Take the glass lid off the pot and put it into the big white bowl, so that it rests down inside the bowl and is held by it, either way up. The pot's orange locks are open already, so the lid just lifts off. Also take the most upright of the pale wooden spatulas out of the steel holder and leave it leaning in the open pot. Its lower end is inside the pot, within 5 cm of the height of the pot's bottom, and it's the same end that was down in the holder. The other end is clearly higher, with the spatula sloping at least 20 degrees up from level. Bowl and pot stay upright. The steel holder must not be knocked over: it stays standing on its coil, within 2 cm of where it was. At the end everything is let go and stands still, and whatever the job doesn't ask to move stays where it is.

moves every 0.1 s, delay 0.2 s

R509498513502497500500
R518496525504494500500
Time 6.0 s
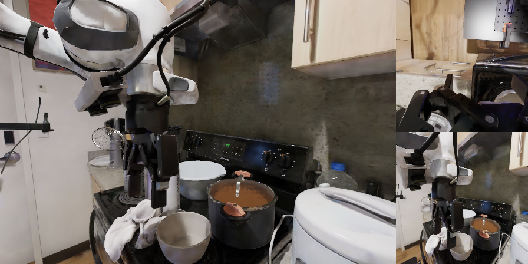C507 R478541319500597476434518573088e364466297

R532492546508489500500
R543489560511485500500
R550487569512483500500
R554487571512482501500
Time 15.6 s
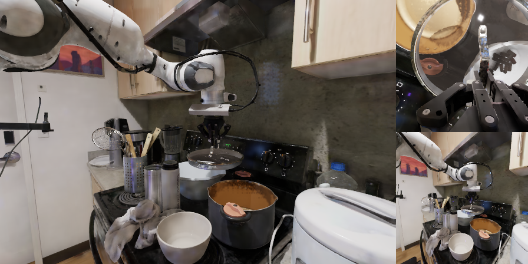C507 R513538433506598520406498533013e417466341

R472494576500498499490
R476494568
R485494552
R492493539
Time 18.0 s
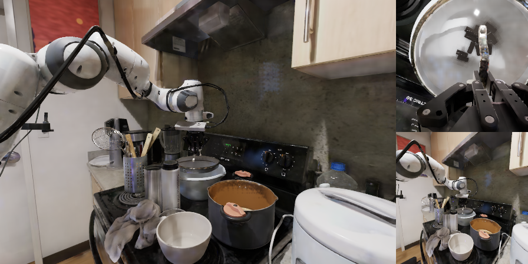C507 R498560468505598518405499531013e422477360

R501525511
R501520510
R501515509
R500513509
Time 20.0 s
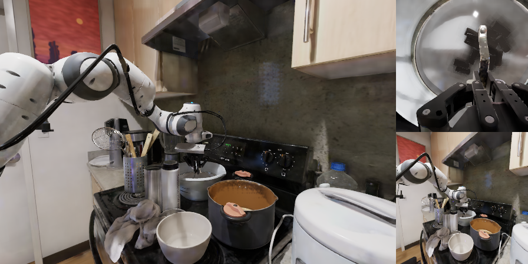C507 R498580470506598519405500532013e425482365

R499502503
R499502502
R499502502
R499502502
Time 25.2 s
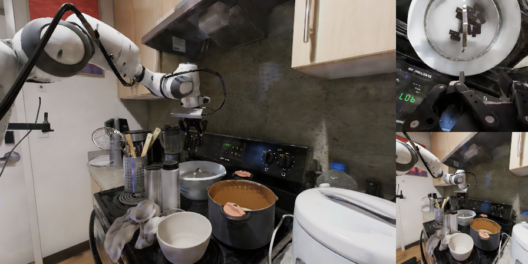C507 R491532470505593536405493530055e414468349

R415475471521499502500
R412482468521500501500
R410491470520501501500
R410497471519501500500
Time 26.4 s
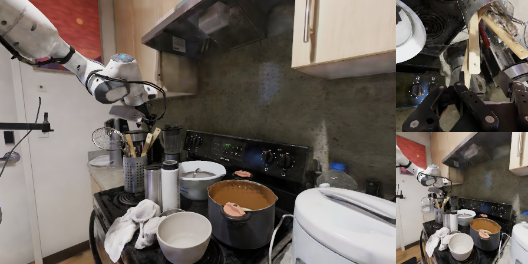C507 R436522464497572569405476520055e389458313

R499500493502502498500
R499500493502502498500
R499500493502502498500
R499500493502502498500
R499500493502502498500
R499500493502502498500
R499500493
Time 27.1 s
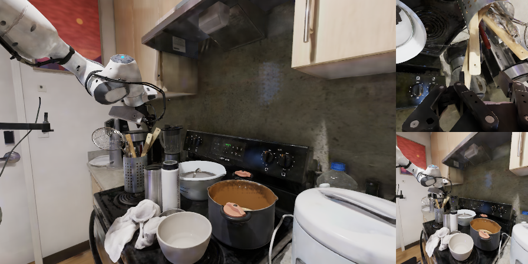C507 R436522463498571570405477521055e389459312

R499500494
R500500496
hold
hold
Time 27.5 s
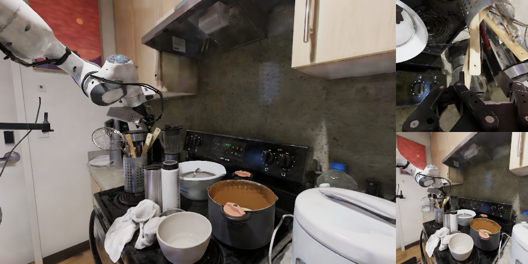C507 R435522462499571571405477521055e388459311

hold
hold
R501509513505502499500
R500518525510503498500
R499521526510502497500
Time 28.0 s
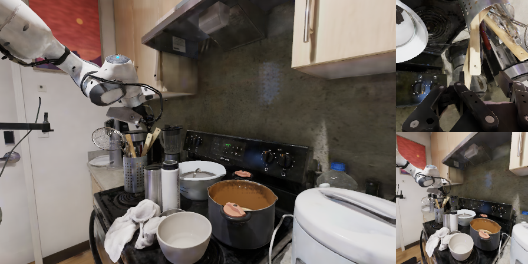C507 R436522462500569572405477522055e388459312

R499528532509502497500
R502527534509502497500
R504525535508502497500
R505517530505501497500
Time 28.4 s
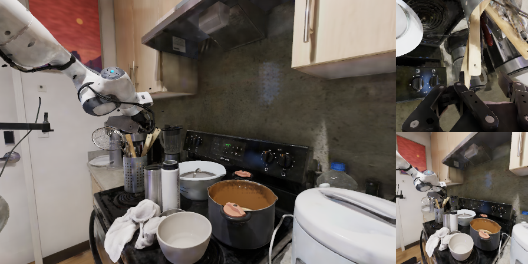C507 R434528468504560580406476523055e391458317

R506512531503500497500
R506508530502500498500
R506506528
R505506526
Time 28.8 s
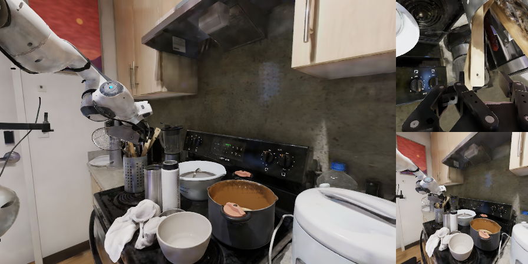C507 R435533473506557582406476523055e394459325

R505506524
R504506523501500498500
R504506522
R504506521
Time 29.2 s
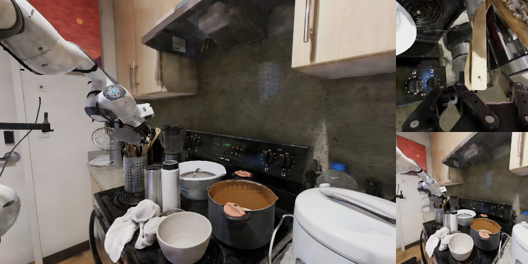C507 R435535477506556583406476523055e395459330

R504505520
R504503517
R504502515
R503500513
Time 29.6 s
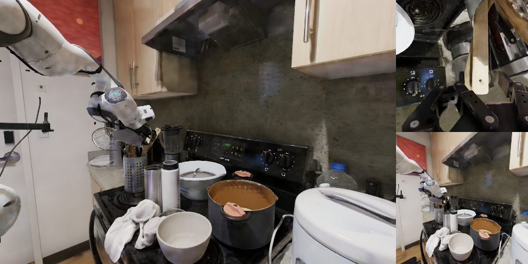C507 R435537479506556583406477523055e395460333

R503500512
R503500511
R503500511
R503500510
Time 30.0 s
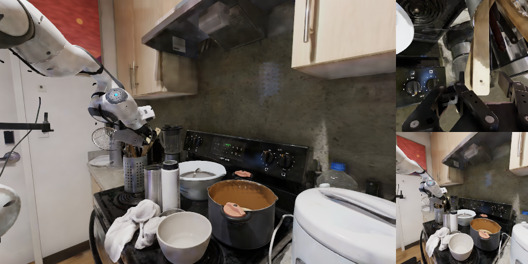C507 R436537480507556583406477523055e395460334

R503500510
R502500510
R502500510
R502500510
R502500510
R502500510
R502501509
R502501507
R502501505
R501500502
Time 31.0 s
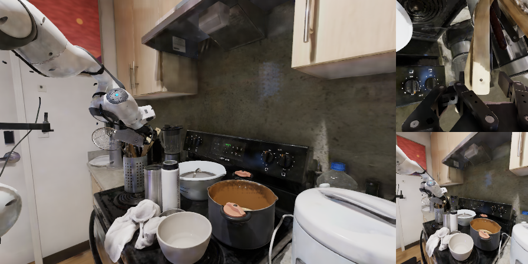C507 R436537482507555583405477523055e396460335

R501500501
hold
hold
R500499500501500500460
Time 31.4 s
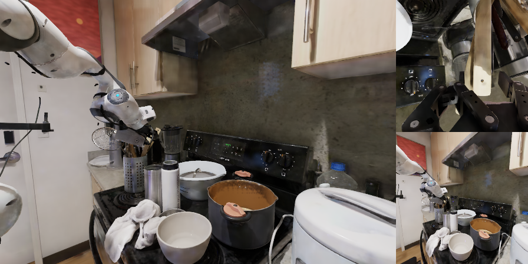C507 R436537482507556583405478523055e396461336

R500499500501500500460
R500499500501500500460
R501500501500500500460
R500500501500500500466
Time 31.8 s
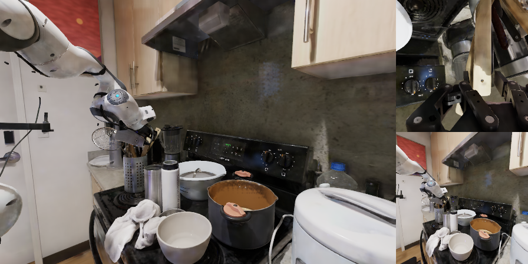C507 R436537482507555583405478523034e396461336

R500500501500500500474
R500500500500500500474
R500500500500500500474
hold
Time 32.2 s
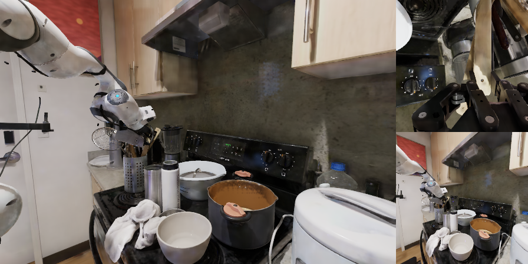C507 R436537482507555583405478523027e396461336

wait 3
R501486502
R502472504
R502453506
R501457503
R500446500
R500439498
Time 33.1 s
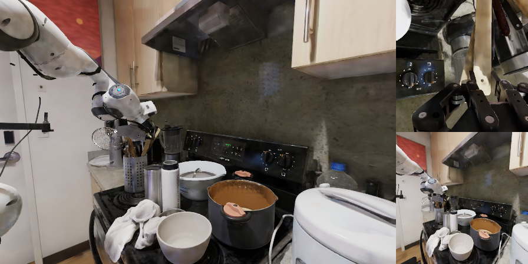C507 R437528486508555583405480523027e396460335

R499431499499499503490
R498426498499499504490
R498426499498499504490
R499427499497500503490
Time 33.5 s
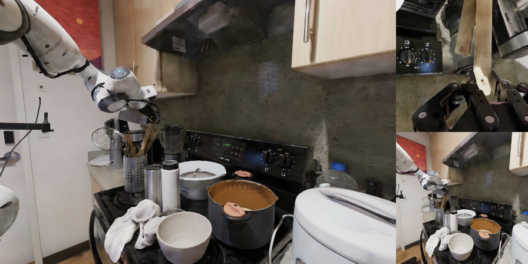C507 R439508489509553585405480522027e396459330

R499429501497500503490
R512438489496500502490
R525446477495499502490
R543470458494499501490
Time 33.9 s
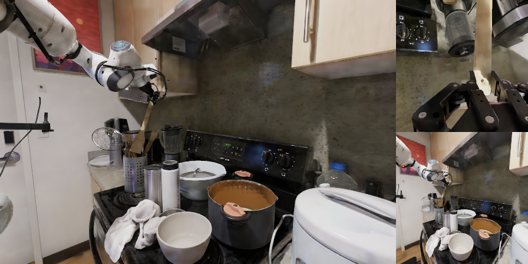C507 R440482490507552585405478521027e395459326

R554489443493498500490
R558504434494497499490
R556511430494496500490
R552514428494495500490
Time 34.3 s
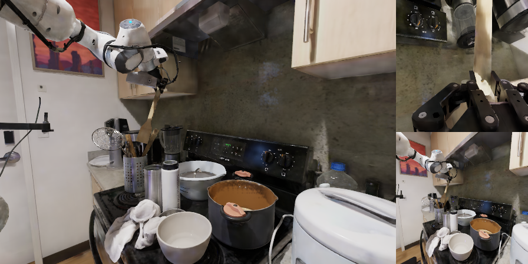C507 R456476479507554584405479522027e396459322

R549515427494494500490
R548514427495494500490
R547514428495494501490
R547514429496494501490
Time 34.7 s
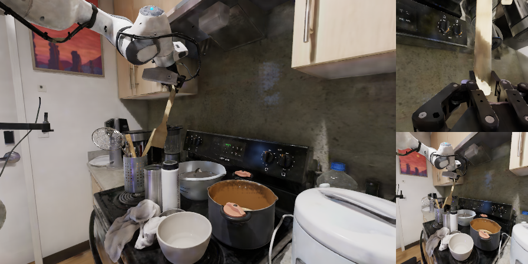C507 R477478460506557582404482520027e397459315

R547513431496494501490
R547519437493490499490
R548524443490487497490
R543533461486482495490
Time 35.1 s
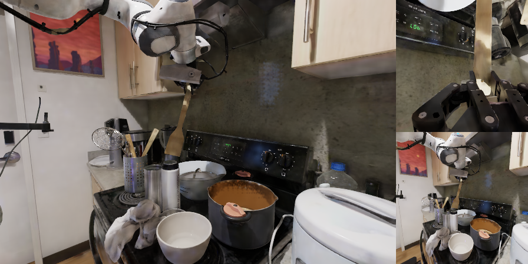C507 R494482439503560580403484516027e400459313

R540541478482479494490
R532547495480477493490
R529549504479477493490
R526550507478477492490
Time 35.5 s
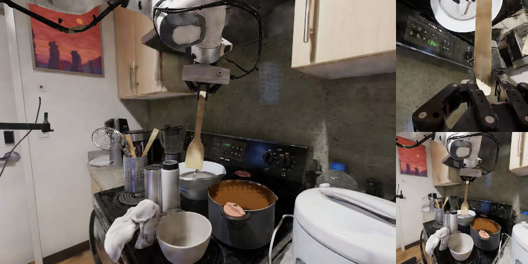C507 R506492427494570571400492499027e406460319

R525550505478477492490
R525549502477477492490
R525548498477477492490
R524543496478480493490
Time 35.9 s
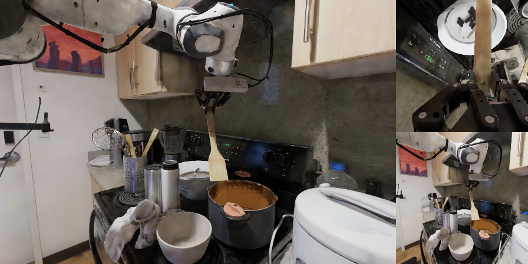C507 R511507432486582555403500475027e416464336

R522538495480483494490
R518528493484487496490
R513519491488491497490
R509510489491495499490
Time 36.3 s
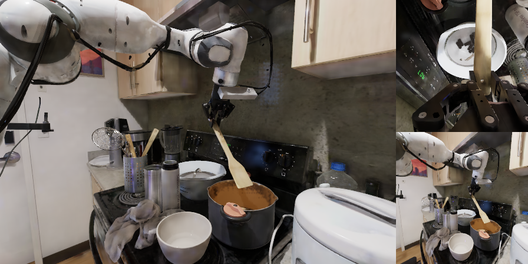C507 R517519434484591537410502457027e423471347

R505504487494498500490
R502500486495500501490
R501500485496500502490
R500501485496501503490
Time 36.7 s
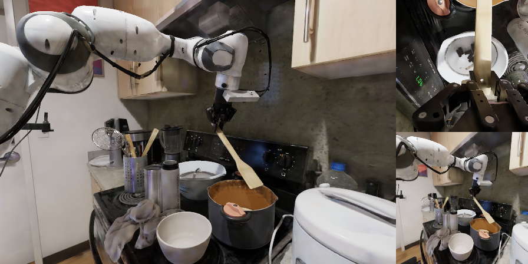C507 R519521435486593533412503452027e426474351

R499502486496501503490
R499503487496501503490
R499503488496501503490
R499503488496501502490
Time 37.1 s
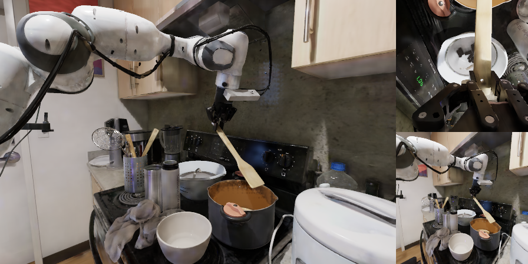C507 R519521435485593532412503452027e426474351

R499502487496501502490
R499502487496501502490
R499502487496501502490
R499502487496501503490
R499502487496501503490
R500502489497501502490
R500502491497502502490
R499502492498501502490
R499502493498501502490
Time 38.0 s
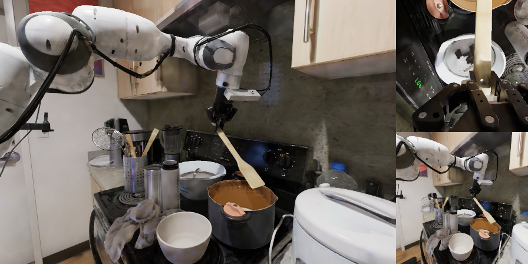C507 R519521433485594531412502452027e427474351

R499502493498501502490
R499502493498501502490
R499501493498502502490
R499501492498502502490
R500501493498502501490
R499501494
R498500495
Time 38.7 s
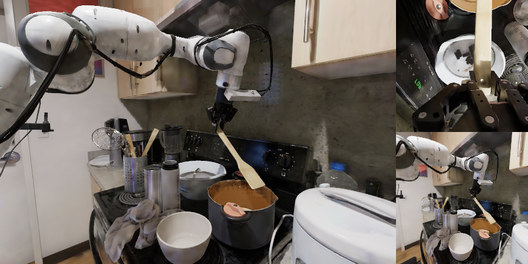C507 R519521433484594531412501452027e427474351

R498500495
R498500495
R498500495
R498515495
R498530495
R498541496
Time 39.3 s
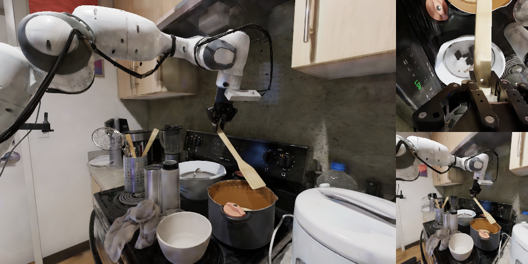C507 R519522432485594530412501452027e427474351

R499548497
R498550497
R497548497
R496548497
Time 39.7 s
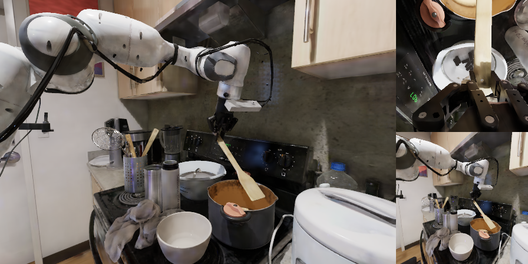C507 R520534432483594529412499453027e427474351

R495548497
R495545498
R496533498
R497528499
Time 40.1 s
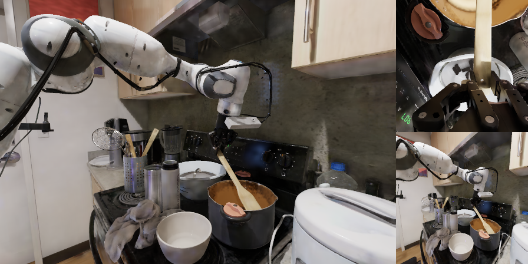C507 R520549432483594528412499453027e427474352

R497523499
R498522500
R498520501
R498518501
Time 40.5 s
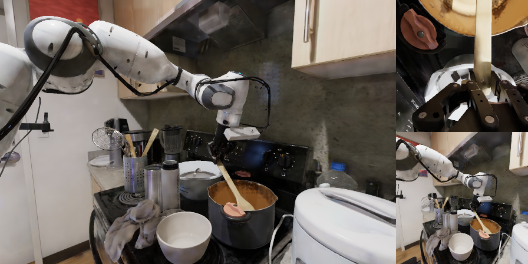C507 R519556431484595528412499453027e427475353

R498515502
R499513502
R499512502
R499512502
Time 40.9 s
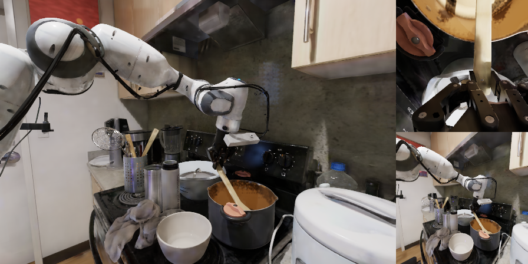C507 R519560431484595527412498452027e427475353

R499511501
R499509501
R499506501
R499504502
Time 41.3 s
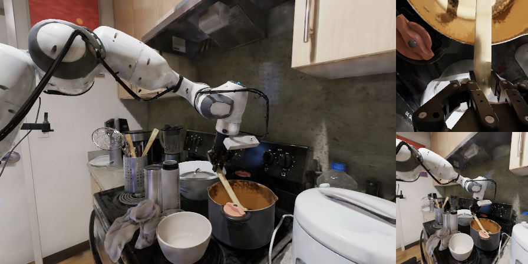C507 R519563431484595527412499452027e427475354

R499503502
R499502502
R500502502
R500502501
R500502501
R500502501
R500502501
R500502501
R499502501
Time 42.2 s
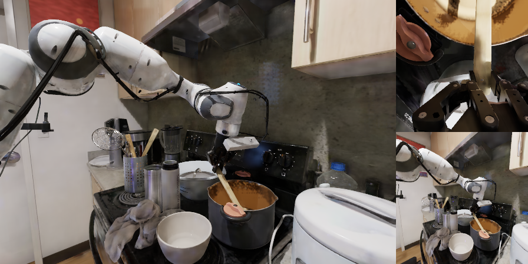C507 R519563431484595528412499453027e427475354

R498502500
R498501499
R498500499
R498500499
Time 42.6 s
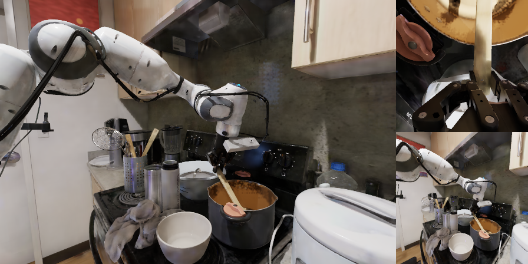C507 R519564432484594529412500453027e427475354

R498500499
R498500499
R498500499
R498500499
R497500499
R497500499
R497500499
R498499499
R498499499
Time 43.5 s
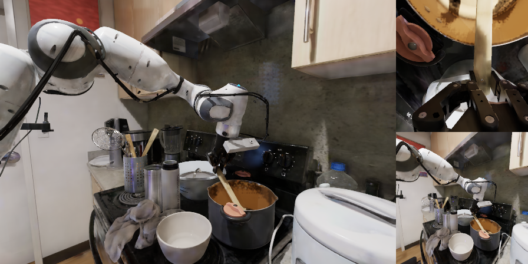C507 R519564432484594530412500453027e427475353

R498499500500500501540
R498499500500500501540
R498499500500500501540
R498498500500499501536
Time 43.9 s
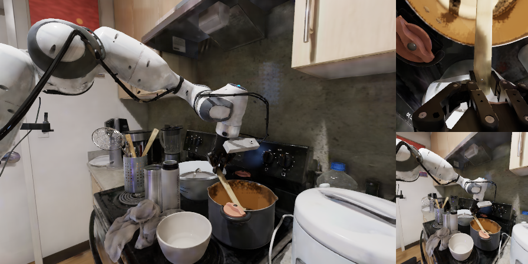C507 R519564432484594530412500453034e427475353

R499497500500499500527
R499497500499500500518
R499497500499500500509
R499497500
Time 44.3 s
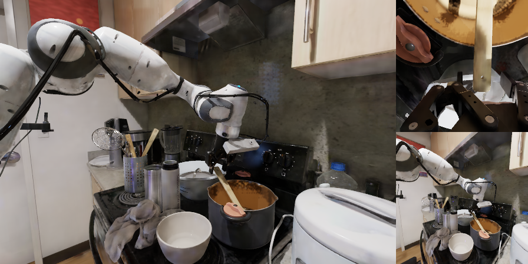C507 R519565432484594530412500453070e427475353

R499497500
R499497500
R500497500
R500497499
R500497499
R500498499
R502486495
R504473491
R507454485
R510439478
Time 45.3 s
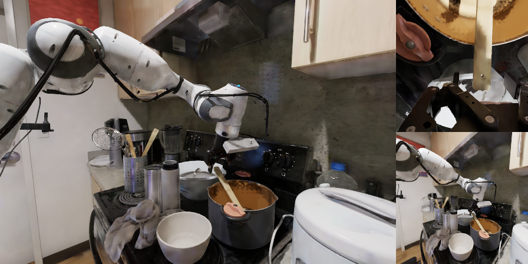C507 R519563432484594531412501453070e426474352

R511437476
R511442476497501501500
R508458481497501501500
R507472486496501501500
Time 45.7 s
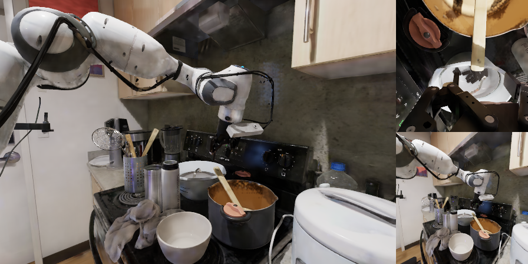C507 R521545427484593533412502452070e426472348

R505487490495501501500
R503496493495501501500
R503500495495501501500
R503502495495502501500
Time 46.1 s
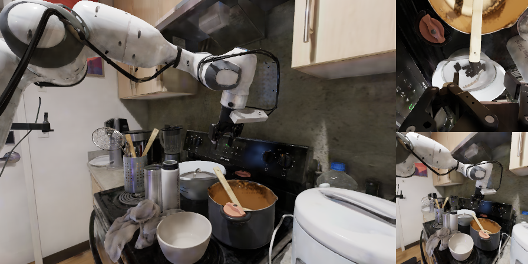C507 R522538425484593533412502452070e426471346

R503502495495502501500
R503501495495502501500
R503501495496501501500
R503501495496501501500
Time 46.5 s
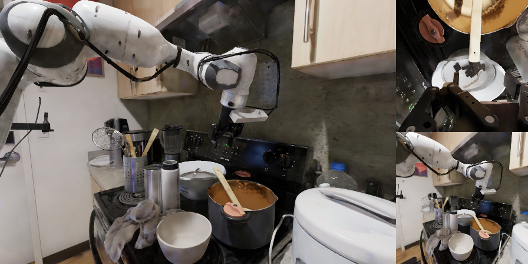C507 R522538425484593533412502452070e426471346

R503501495496501501500
R503501495496501501500
R503501495496501501500
R503501495496501501500
R504501496496501501500
R505502498497501500500
R505502500
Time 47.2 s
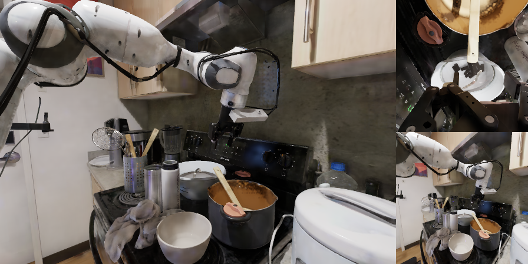C507 R522537423483594531412500452070e426471346

R504503500
R503502500
R503502500
R502501500
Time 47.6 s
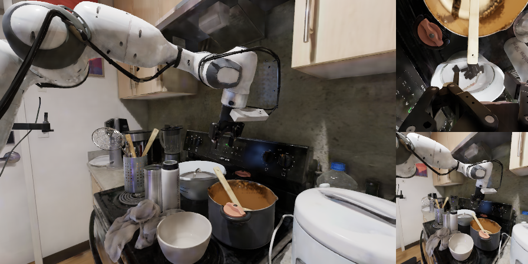C507 R523538423484594530412500453070e427472347

R502501500
R502502500
R502502500
R502502500
R502502500
R502502500
R502501500
R502501501
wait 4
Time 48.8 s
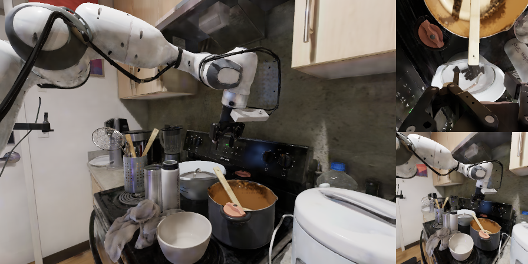C507 R523538423484594530412500453070e427472347

hold
hold
hold
hold
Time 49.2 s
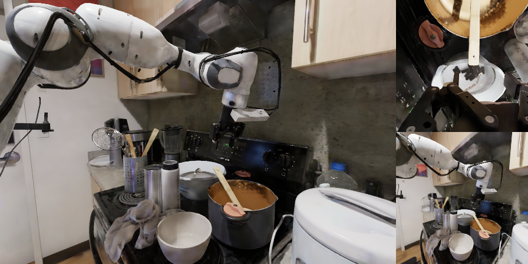C507 R523538423484594530412500453070e427472347

hold
hold
hold
hold
